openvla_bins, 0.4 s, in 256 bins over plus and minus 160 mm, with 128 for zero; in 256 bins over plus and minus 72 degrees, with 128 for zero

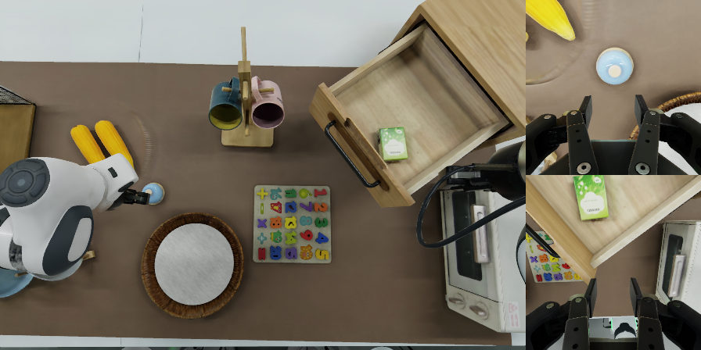R 331 17 485, 1 16 99, 100 4 -2, 40. L -333 56 729, -1 13 99, 99 15 -1, 49. Camera 859, 0 -15 -99

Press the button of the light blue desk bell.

128 128 128 128 128 128 116 128 129 128 128 128 128 146
